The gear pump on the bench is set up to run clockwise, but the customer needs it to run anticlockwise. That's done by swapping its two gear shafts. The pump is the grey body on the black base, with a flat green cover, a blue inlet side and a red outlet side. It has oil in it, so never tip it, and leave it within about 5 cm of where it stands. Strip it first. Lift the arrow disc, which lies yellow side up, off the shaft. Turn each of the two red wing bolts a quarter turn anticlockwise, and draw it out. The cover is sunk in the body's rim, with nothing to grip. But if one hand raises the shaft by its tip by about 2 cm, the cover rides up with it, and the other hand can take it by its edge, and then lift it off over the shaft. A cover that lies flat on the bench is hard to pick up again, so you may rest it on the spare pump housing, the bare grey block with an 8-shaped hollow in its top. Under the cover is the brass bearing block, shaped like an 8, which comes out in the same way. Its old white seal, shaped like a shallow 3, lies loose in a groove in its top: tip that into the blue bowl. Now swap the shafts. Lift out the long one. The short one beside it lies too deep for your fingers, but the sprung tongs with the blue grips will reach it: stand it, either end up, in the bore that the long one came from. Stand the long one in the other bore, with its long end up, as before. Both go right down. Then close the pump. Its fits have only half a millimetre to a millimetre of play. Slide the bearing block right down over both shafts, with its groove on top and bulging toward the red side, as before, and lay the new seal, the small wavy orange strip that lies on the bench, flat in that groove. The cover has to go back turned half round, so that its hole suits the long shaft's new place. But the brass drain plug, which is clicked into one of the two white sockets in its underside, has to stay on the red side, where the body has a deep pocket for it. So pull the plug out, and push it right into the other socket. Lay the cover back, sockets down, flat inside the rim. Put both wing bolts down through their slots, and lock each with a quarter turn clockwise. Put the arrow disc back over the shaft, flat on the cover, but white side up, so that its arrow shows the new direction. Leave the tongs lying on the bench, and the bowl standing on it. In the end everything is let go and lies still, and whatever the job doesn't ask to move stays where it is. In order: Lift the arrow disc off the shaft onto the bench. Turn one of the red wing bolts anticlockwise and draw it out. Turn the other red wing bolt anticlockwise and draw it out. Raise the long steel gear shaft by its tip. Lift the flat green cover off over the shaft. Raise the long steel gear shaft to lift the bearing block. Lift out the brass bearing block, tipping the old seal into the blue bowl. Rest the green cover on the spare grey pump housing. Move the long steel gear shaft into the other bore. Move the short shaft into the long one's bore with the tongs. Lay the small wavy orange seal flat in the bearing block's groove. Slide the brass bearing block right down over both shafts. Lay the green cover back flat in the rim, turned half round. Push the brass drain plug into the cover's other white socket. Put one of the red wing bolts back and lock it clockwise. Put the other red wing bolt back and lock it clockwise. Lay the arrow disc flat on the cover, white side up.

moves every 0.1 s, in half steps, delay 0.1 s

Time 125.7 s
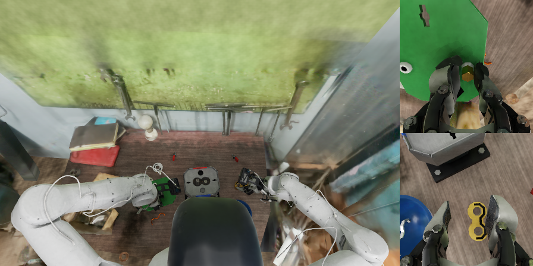C561 R552772339433570525536501593036e633694263 L461771315513599506537501407016e401656284

R435472501493496483500 L490504520502476501490e489516498
R434476503493498481500 L489504522502474501490e489518498
R431476500495498482500e468502552 L491504519501476498490
R429478499493498481500e461504556 L487504521503474500490
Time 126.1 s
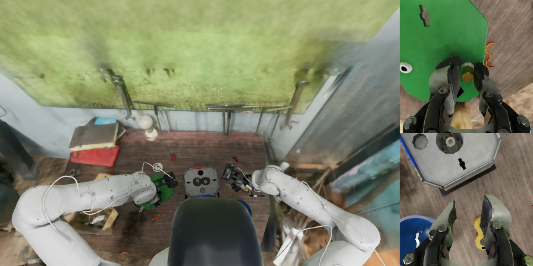C561 R539767340443579521536501593034e627692273 L459771319512599509553502415016e399659284

R428482500492498479500 L489504522502474501490
R428482500493496481500 L490504520502476501490
R432484504494498479500 L489504522502474501490
R431488503494500479500 L490504520500474500490
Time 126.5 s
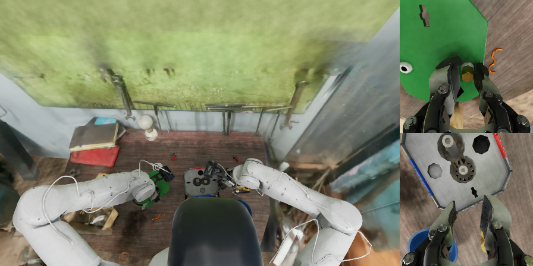C561 R525765340456588516536502593034e616692285 L456772323509599512568503427016e399660284

R435490501495498482500 L490504520502476501490
R463494502496498489500 L494504513502486501490
R472498505498500490500 L495502509501490498490
R473502503496500489500 L496502510501488498490
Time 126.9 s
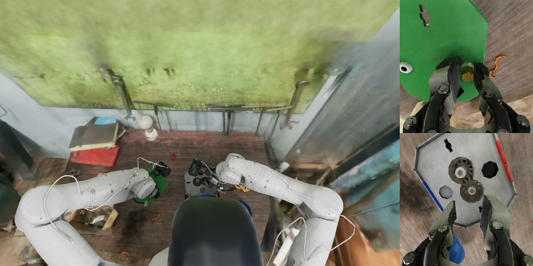C561 R516764341465593513536501593034e605690294 L455773326507599514576504436016e399661284

R466502499496498489500e455508524 L494502510502488501490
R475502502498500490500e463510518 L496502507502490501490
R477502499497500495500 L499502507500494500490
R484504500497500495500 L500502506500494500490
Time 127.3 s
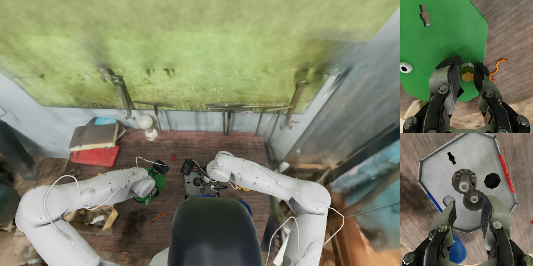C561 R510764341470595511535500594034e597691298 L454773328506599515581504442016e399662284

R487504499497500495500 L499502504
R489502498 L500502503500496500490
R490502499498502496500 L499500504
R492502501498502493500 L499500504500496500490
